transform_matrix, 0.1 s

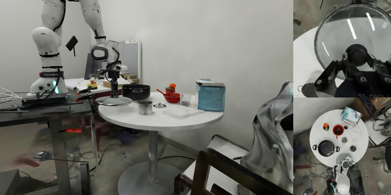R 354 -119 98, -4 1 -100, 4 100 1, 47. Camera 143 -1186 325, 38 90 -22, 92 -39 0
matrix: -0.999 0.038 -0.036 0.354 0.038 0.999 0.009 -0.119 0.036 0.008 -0.999 0.098; gripper: 0.047

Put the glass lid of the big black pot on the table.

matrix: -0.999 0.038 -0.003 0.377 0.038 0.999 -0.005 -0.126 0.002 -0.005 -1.000 0.052; gripper: 0.007
